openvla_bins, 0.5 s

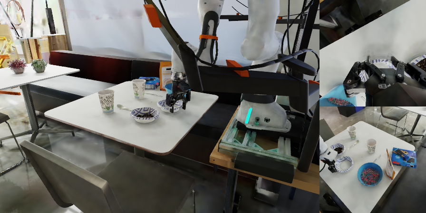R 97 20 1117, -1 92 39, -83 21 -52, 80. Camera 464, 0 -93 -38

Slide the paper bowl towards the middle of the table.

89 113 165 127 91 112 230
